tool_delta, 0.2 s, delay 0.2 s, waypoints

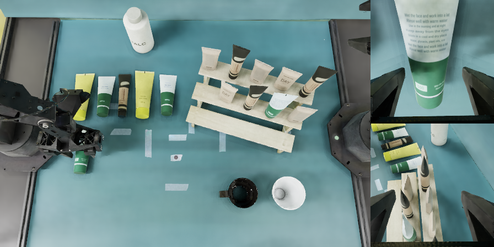R 257 374 258, -79 50 35, 41 0 91, 62. L -304 749 126, 0 97 -23, 100 0 1, 56. Camera 778, -3 96 27, 100 3 0

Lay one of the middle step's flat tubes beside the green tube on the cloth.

R499500500500500500500 L500539453493523509499
